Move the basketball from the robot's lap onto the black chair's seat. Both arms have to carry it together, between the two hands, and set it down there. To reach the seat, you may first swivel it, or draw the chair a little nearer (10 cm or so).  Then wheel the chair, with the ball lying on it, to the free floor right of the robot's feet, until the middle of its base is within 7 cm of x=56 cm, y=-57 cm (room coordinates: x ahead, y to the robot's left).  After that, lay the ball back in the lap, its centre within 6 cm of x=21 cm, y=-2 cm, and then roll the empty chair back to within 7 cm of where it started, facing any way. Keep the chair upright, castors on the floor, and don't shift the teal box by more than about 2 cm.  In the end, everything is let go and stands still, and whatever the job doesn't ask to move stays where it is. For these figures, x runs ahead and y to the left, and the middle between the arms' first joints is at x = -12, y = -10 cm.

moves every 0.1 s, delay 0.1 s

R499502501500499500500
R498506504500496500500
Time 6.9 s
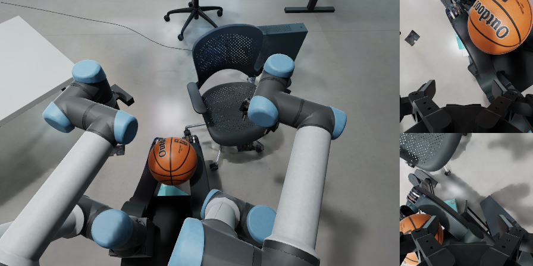C559 R554680368499600500577501436085 L428682361498600497577499436085

R495514508501491501500
R492523512501485501500
R488531514501480502500
R485537516501476502500
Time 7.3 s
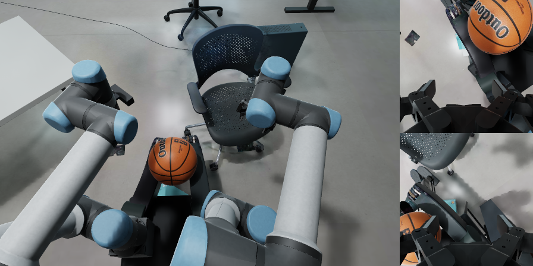C559 R552687372498600502586502449085 L428682361498600497577499436085

R481543516501473502500
R477548515502470502500
R474551512502467502500
R470554509503465502500
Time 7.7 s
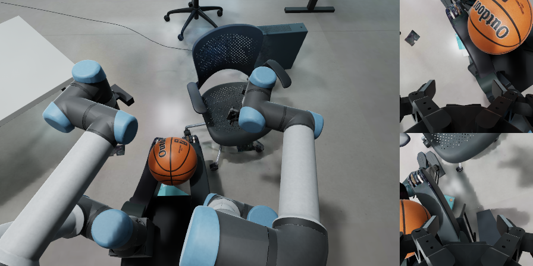C559 R544702378495600504599506484085 L428682361498600497577499436085

R467556505503463502500
R464557500504462502500
R463557495504461502500
R462555489504461502500
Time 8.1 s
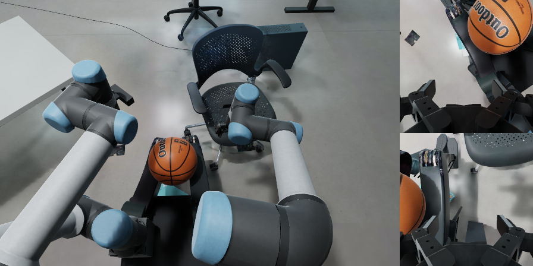C559 R532722379491599506594507532085 L428682361498600497577499436085

R463553484504462502500
R463549479504463502500
R465546476504464501500
R467541473504465501500
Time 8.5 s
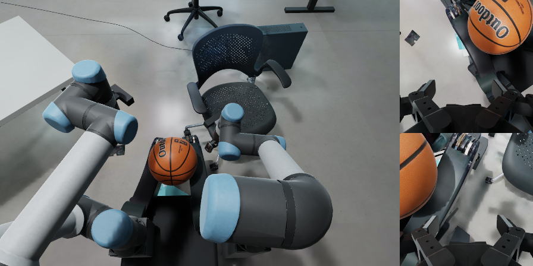C559 R519740373486599506569505572085 L428682361498600497577499436085

R471537471504468501500
R474531471504471502500
R477527472504474502500
R481522474503477501500
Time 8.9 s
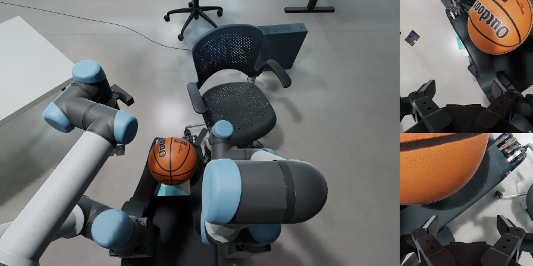C559 R509751364481598506537501593085 L428682361498600497577499436085

R485518477502482501500
R489512482501487500500
R493508488501492501500
R497504493500496500500
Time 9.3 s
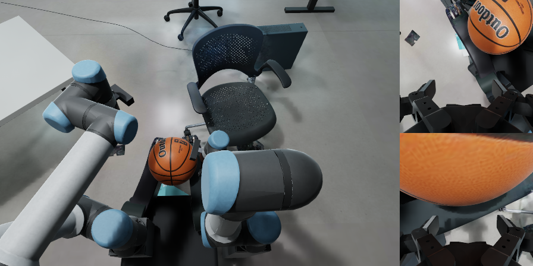C559 R505756358480598506519498598085 L428682362498600497577499436085

R500503495
R500502496
R500502497
R500501497
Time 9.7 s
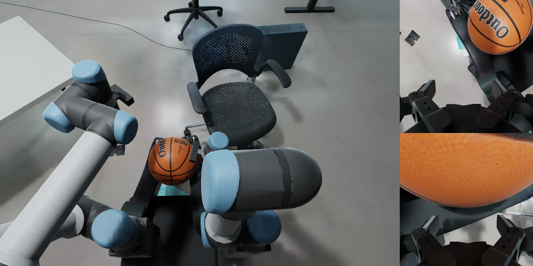C559 R505756357480598505518499598085 L428682362498600497577499436085

R500501497
R500501498
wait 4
L501503502
L504510506500504499500
L507520512500508498500
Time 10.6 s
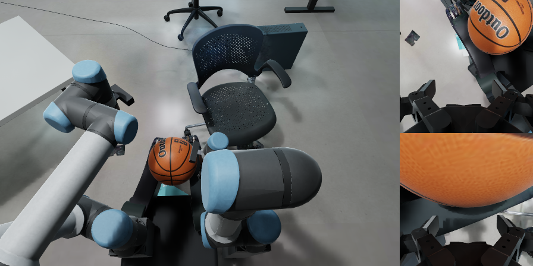C559 R505756357480598505518499598085 L428683362498600497576499435085

L511531517501513497500
L512542521501515496500
L514550523501519495500
L513557522501521494500
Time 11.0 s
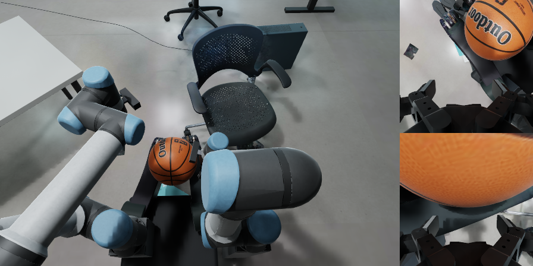C559 R505756357480598505518499598085 L432697370503600498563497422085

L512561519502523494500
L510564514503524494500
L509565509504525494500
L506564504505526494500
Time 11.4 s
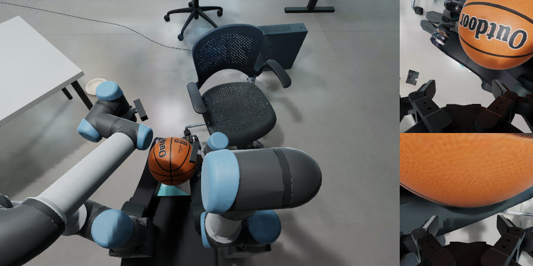C559 R505756357480598505518499598085 L437720376510599501536497407085

L504560499505525495500
L502555494505524495500
L501549490505523496500
L499542487505521496500
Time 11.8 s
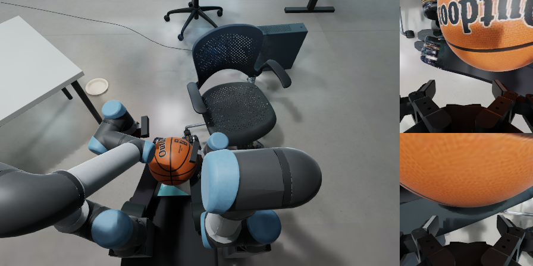C559 R505756357480598505518499598085 L438740375517598503505503400085

L498534486505518497500
L498527487504514497500
L498520490503511498500
L498512493501507499500
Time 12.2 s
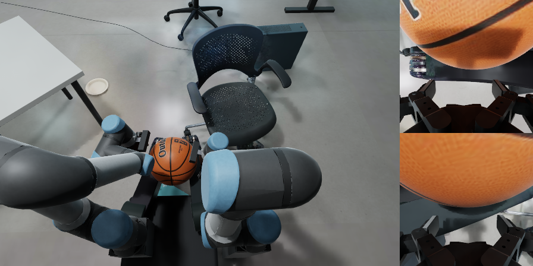C559 R505756357480598505518499598085 L438751370522597505485509402085

L499505496500503499500
L499502499
hold
hold
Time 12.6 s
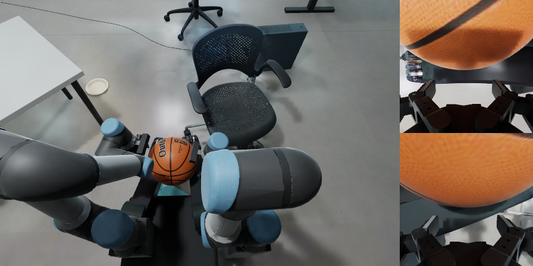C559 R505756357480598505518499598085 L437752370523597505482509402085

hold
hold
R499502501 L501504500
R498503501 L503507500
R497504502 L504510500
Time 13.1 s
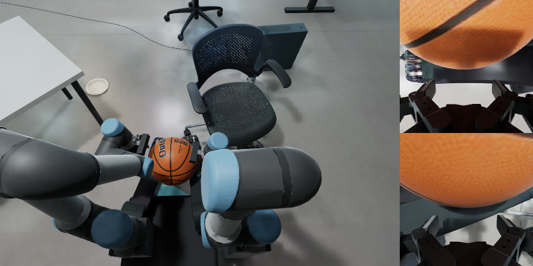C559 R505757357480598505517499598085 L438753370523597505483509402085

R498502502 L502507500
R497502502 L503506499
R497502503 L504505499
R496503503 L505506499
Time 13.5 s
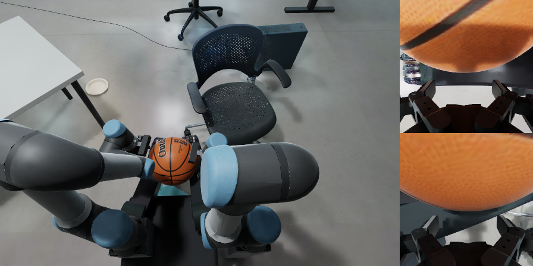C559 R504758357480598504517499598085 L439756370523597505483509402085

R497502503 L504506499
R497501503 L503505499
R497501503 L503505499
R497501503 L503504499
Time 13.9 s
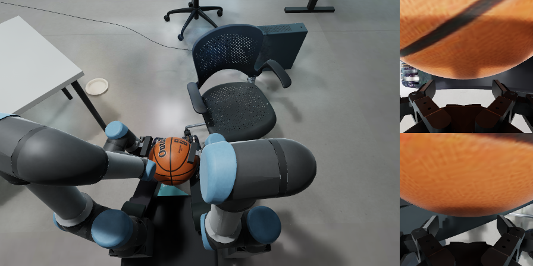C559 R503759357480598504517499598085 L440757370523597505483509402085

R497501503 L503504499
R497500504 L503503499
R497500504 L503503500
R497500503 L503503499
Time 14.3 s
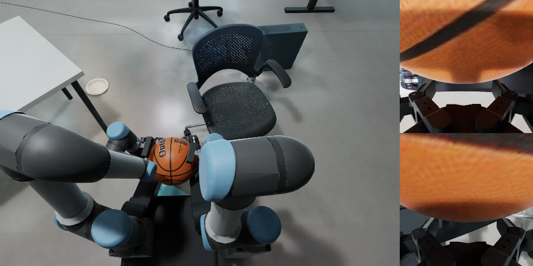C559 R501759357480598504517499598085 L441758369523597505483509402085

R498501503 L502503499
R498501503 L502503499
R498501503 L502502500
R498500503 L502502500
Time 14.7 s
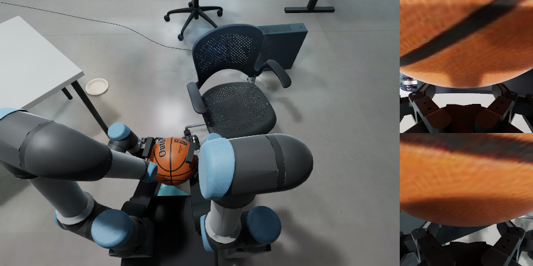C559 R501760358480598504517499598085 L442759369523597505483509402085

R498499503 L502501500
R497499503 L503501499
R497499502 L503500499
R497499503 L503500499
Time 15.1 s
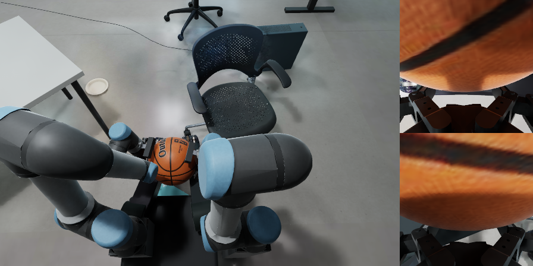C559 R500760358480598504517499598085 L443760369523597505483509402085

R498499503 L503500500
R498499503 L503499500
R498499502 L502499500
R498499502
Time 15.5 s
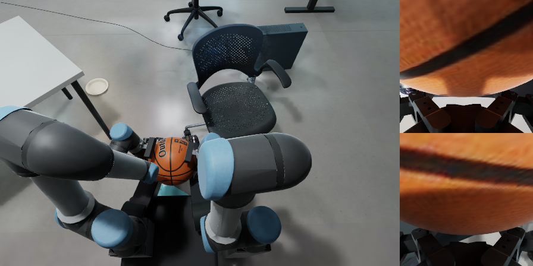C559 R499759358480598505517499598085 L444759369523597505483509402085

R499499502
R499500502
R499500502
R499500502
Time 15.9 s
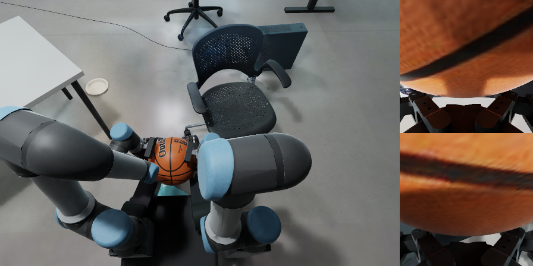C559 R499760358480598505518499598085 L444759369523597505483509402085

hold
R499499502
R499499502
R498499502501500501500 L502500500
R497498502 L503500500500501499500
R497495503 L503496500
R497492503 L503493500
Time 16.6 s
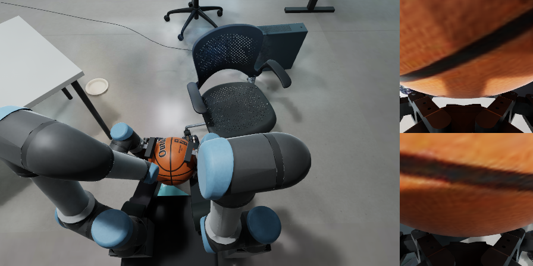C559 R499759358480598505518499598085 L444759369523597505482509402085

R498485504 L504487501
R499481504 L505484501
R502473506 L508476503
R505469509 L510471505
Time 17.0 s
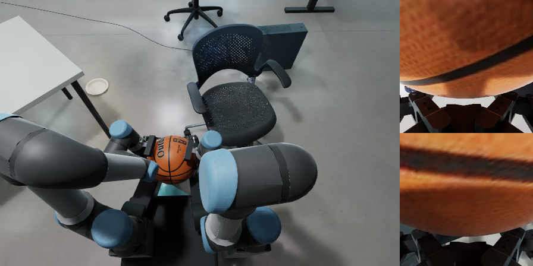C559 R500754358480598504518499598085 L445754370523597505482509402085

R511463514 L516465511
R515462518 L521463514
R522461523 L527462519
R525461525 L530463522
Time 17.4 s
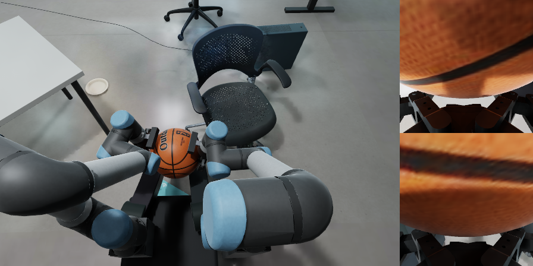C559 R506742363480598504517499598085 L451741374523597505482509402085

R529463529 L535466525
R531465530 L536468526
R519478521 L525480517
R507489510 L512491507
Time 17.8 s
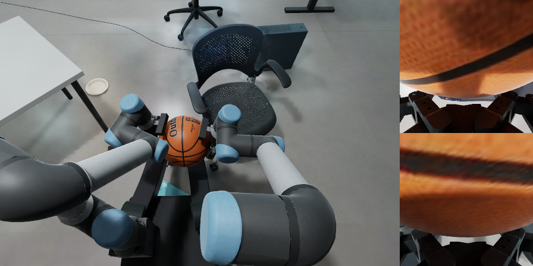C559 R516730372480598504518499598085 L461730384523597505482509402085

R498497503 L503500499
R498497503 L503500499
R498497503 L503500500
R498497503 L503500500
R498497503 L503499500
R498497503 L503499499
R498497503 L503499499
R498497503 L503500500
R498497503 L503500500
R498497503 L503499500
R498497503 L503499500
R498497503 L503499500
R503498507501499502500 L508500503
R507498510 L513500506
R511499513 L517500509501500499500
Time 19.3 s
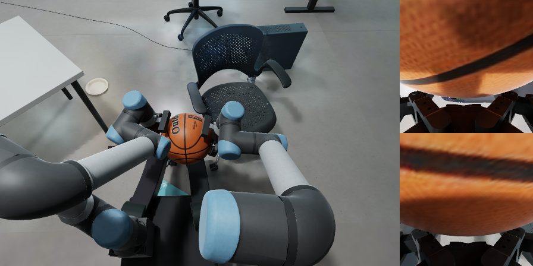C559 R518731374479598504517499599085 L463730384523597505482509402085

R510499513 L517500509
R511499513 L517500510
R510498513 L516501509
R510499513502499501500 L516501508500500499500
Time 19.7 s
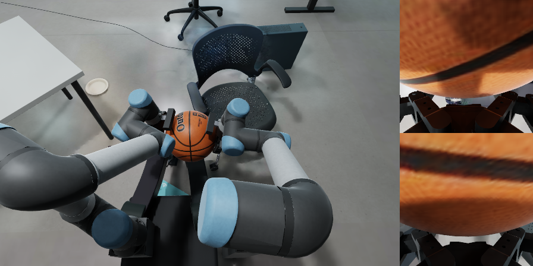C559 R522731377479598504517499599085 L467730388523597506483510402085

R510500513 L516502507
R511500513502498501500 L517502507500499499500
R511500513 L517502508501499499500
R511501514502498501500 L517502508
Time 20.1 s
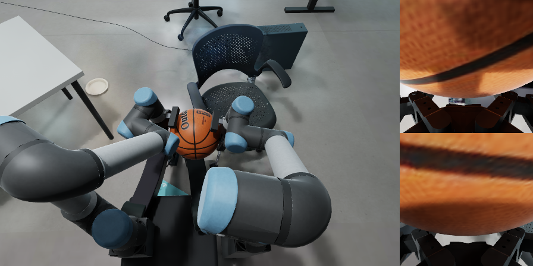C559 R527732381479598505515498599085 L472731390523597506485510402085

R510501513 L516501508501499499500
R510501513502498501500 L516502507
R510501513 L516502507501498499500
R510502513502498501500 L517503507
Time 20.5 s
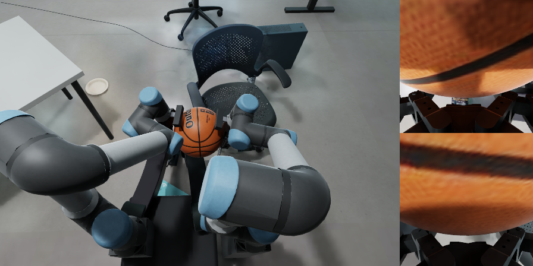C559 R531733385479598505513497599085 L476732393523597508487511402085

R510502513502498501500 L517502507501498499500
R510502513502497501500 L517502507
R510502513502498501500 L516502506502498499500
R509502512502498501500 L516503506
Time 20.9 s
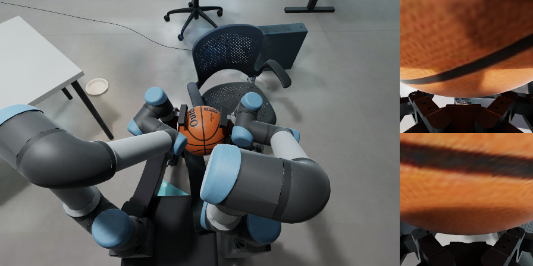C559 R535734388479597506510496599085 L480734395522597509489512401085

R509503512502498501500 L516503506502498499500
R509503513502497501500 L517503506501498499500
R510503513502497501500 L517503506501498499500
R510503513502497501500 L517503506501498499500
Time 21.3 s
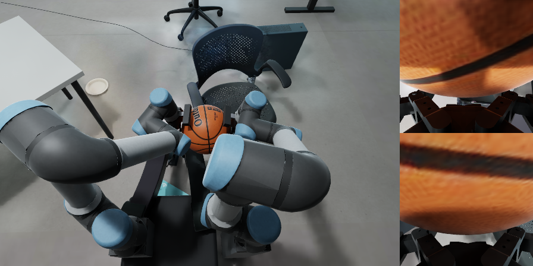C559 R540736392479597507507494600085 L484735397522597512493514401085

R509503512502497501500 L517502506502498499500
R509503512502497501500 L516502505502497499500
R509503512502497501500 L517503505502498499500
R509504512502497501500 L517503506502498499500
